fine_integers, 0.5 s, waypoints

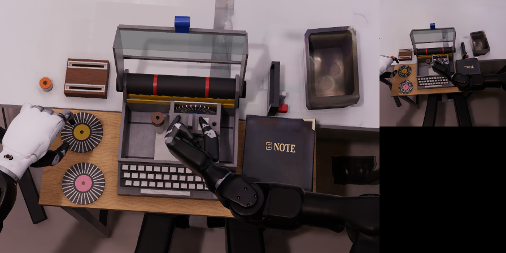R 514 -34 112, 86 -7 -51, 8 100 0, 37, tips -28 88 162, -33 145 176, -34 100 113, -51 109 108, -69 116 101. L 466 198 187, 14 -33 -93, 90 -36 26, 35, tips -11 105 153, -10 168 148, 8 124 97, 22 122 94, 44 125 93. Camera 157 -28 1267, 28 -1 -96, -2 -100 0
51418,-3423,11150,779,21004,-502,3667,-2846,8775,16201,-3253,14452,17602,-3443,9973,11279,-5070,10853,10797,-6948,11603,10086,46648,19843,18701,23272,15148,-968,3490,-1089,10511,15316,-969,16801,14758,758,12380,9703,2250,12240,9351,4397,12498,9344

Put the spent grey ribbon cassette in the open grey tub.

51476,-3393,11289,828,20922,-407,0,-2788,9579,15863,-3268,13066,17235,-3442,9974,11276,-5070,10853,10796,-6948,11603,10085,46644,19827,18716,23265,15142,-974,3370,-1088,10479,15324,-970,16813,14759,758,12380,9703,2250,12240,9350,4397,12498,9344
